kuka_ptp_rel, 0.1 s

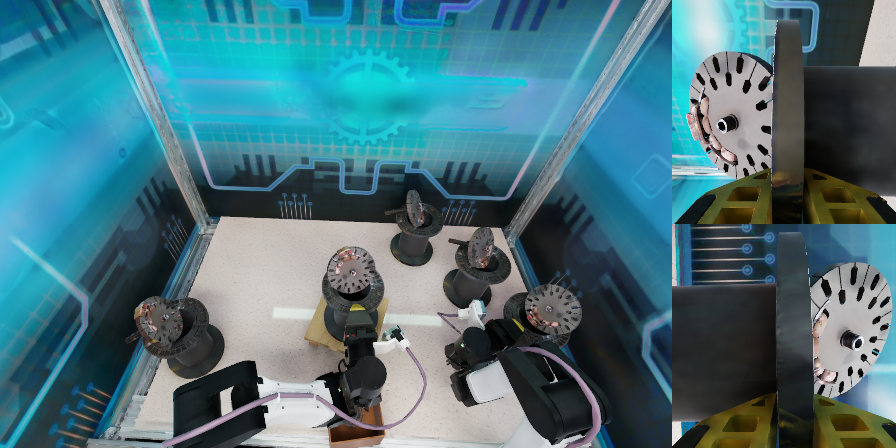R joints 15 102 19 87 81 -94, 299 -394 157, 42 -91 0, 0 0 100, 13. L joints -68 102 48 54 -75 90, 292 7 226, 99 12 0, 0 -1 -100, 13. Camera -59 43 895, 68 3 -73, 5 -100 1

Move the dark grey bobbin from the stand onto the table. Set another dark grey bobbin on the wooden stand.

R: PTP_REL {A1 0.03, A2 -1.49, A3 0.22, A4 -4.84, A5 0.15, A6 2.02}
R: GRIP(41.4)
L: PTP_REL {A1 0.00, A2 -0.11, A3 0.02, A4 -0.14, A5 0.00, A6 -0.02}
L: GRIP(0.0)
